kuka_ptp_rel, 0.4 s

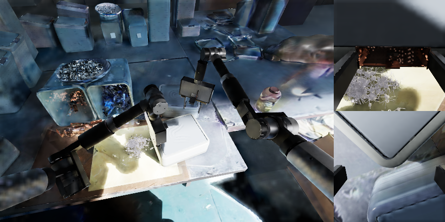R joints 165 -103 -83 -20 -6 101 -145, 711 -134 126, -11 6 -99, 41 91 1, 73. L joints -126 -102 149 -84 -26 110 2, 541 46 101, 1 -1 -100, -93 -38 0, 57. Torso joints 551. Base. Head 0 48. Camera 146 0 741, 67 0 -75, 0 -100 1

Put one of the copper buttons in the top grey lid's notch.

R: GRIP(71.7)
L: PTP_REL {A1 0.04, A2 0.04, A3 0.03, A4 0.07, A5 0.06, A6 -0.12, A7 0.32}
L: GRIP(69.7)
